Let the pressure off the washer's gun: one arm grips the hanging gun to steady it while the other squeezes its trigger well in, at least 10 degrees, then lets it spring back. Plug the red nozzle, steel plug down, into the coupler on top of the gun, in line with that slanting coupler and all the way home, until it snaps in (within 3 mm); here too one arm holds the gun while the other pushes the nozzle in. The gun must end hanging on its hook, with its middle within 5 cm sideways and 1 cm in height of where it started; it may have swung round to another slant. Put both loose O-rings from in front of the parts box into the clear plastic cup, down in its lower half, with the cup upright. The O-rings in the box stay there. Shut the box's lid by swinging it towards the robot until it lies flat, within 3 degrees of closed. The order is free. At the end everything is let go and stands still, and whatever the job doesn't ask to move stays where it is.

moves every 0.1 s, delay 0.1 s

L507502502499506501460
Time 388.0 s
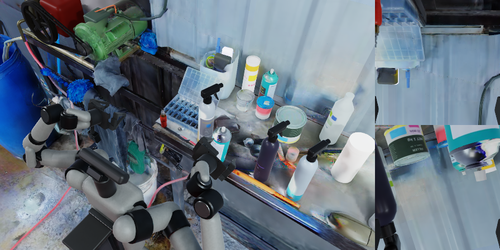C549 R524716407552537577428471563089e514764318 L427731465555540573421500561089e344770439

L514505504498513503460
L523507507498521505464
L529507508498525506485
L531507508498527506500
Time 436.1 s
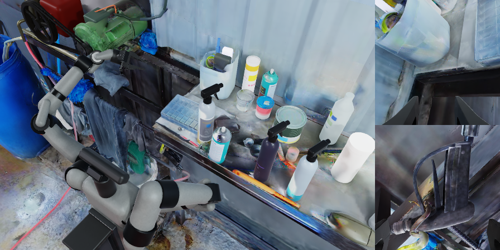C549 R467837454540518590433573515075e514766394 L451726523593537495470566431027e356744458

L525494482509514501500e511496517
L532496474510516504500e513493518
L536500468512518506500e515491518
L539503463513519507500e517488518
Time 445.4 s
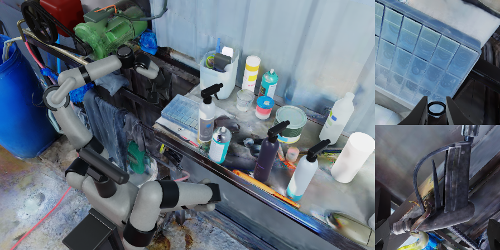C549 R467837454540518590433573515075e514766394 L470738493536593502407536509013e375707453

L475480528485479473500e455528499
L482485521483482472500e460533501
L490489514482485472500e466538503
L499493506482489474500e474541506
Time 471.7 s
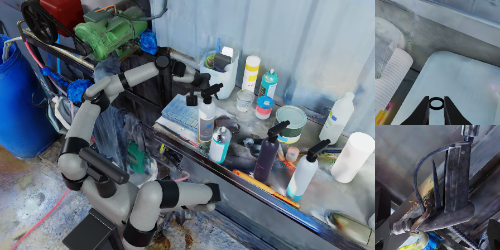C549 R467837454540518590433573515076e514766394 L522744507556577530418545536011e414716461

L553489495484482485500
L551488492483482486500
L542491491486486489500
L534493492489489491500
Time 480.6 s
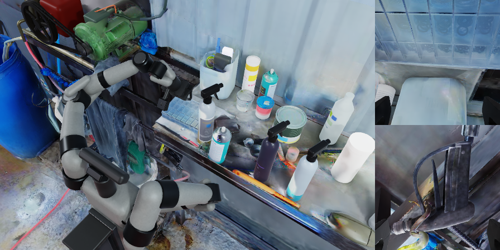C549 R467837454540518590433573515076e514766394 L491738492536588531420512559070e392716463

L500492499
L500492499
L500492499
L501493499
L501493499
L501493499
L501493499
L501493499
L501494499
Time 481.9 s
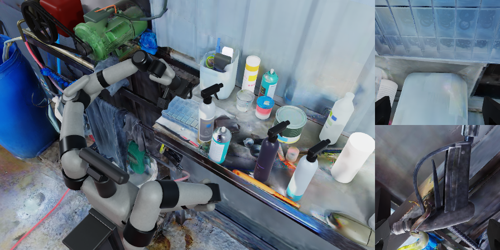C549 R467837454540518590433573515076e514766394 L491736492538587532420513559070e392716463

hold
hold
hold
hold
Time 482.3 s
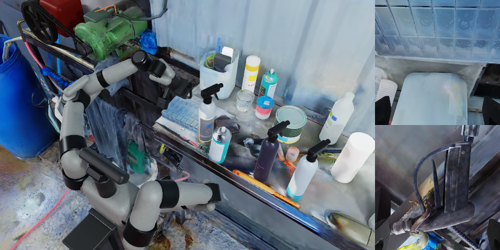C549 R467837454540518590433573515076e514766394 L491736492538587532420513559070e391715463

hold
hold
hold
hold
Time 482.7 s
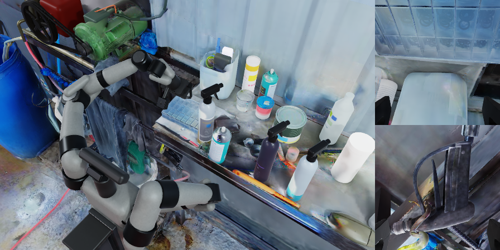C549 R467837454540518590433573515076e514766394 L491736492538587532420513559070e391715463

hold
hold
hold
hold
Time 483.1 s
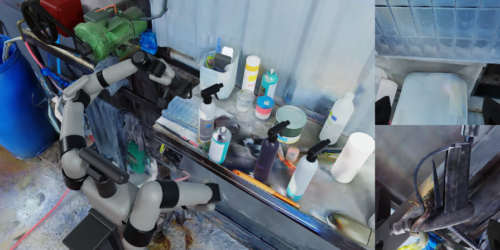C549 R467837454540518590433573515076e514766394 L491736492538587532420513559070e391715463

done
